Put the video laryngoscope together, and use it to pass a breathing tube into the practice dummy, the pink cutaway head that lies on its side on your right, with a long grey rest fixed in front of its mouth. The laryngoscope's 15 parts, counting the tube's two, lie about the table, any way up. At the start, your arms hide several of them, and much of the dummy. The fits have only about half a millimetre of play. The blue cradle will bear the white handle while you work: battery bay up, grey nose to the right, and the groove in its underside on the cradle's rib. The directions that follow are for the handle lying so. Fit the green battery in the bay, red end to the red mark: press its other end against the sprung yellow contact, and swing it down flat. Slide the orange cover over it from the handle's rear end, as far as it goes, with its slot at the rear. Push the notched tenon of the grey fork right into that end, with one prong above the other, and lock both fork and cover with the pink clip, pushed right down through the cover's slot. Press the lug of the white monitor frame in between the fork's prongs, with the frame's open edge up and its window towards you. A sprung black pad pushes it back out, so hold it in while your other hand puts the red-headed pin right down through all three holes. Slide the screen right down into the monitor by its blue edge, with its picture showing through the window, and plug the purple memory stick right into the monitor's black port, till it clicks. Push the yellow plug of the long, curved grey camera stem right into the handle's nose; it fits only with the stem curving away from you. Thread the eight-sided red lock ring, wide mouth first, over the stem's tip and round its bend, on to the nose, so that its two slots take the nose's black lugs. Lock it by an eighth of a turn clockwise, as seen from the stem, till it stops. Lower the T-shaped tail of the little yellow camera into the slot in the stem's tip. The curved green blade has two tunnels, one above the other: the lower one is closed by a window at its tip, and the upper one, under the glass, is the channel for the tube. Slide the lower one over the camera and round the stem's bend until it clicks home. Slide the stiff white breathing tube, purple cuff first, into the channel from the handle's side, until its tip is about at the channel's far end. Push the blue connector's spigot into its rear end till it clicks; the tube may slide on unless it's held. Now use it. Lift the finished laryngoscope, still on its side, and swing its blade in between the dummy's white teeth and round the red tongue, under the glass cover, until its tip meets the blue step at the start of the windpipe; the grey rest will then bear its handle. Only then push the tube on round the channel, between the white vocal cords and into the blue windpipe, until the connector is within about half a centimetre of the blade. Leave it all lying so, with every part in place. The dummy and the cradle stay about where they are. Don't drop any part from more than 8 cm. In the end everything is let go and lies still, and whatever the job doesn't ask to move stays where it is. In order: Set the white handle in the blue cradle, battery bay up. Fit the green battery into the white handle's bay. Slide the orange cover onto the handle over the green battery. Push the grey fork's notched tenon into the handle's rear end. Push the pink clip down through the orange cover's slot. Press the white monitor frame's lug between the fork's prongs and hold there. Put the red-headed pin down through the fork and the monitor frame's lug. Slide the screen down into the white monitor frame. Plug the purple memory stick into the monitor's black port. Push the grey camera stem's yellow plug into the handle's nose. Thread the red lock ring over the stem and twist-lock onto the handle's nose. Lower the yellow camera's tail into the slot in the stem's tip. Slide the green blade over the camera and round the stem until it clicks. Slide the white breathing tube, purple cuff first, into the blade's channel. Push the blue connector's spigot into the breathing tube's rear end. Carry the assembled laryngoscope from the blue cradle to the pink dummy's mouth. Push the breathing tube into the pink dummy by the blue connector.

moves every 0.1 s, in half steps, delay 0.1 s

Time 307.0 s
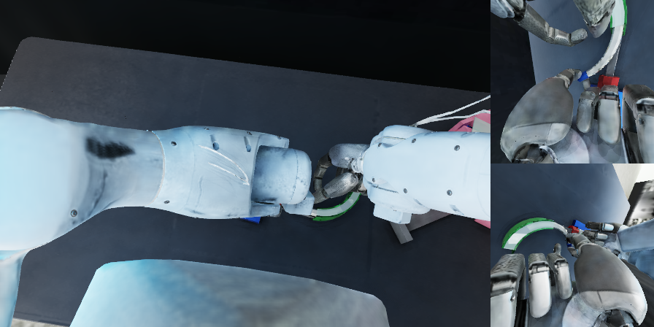C571 R535671297460582460461445426023e575551258 L521679307566572521433569472011e454576274

R519502482543460493505
R519508482543458493506
R520512480540458493500e494504505
R517520480535464494500e494516511
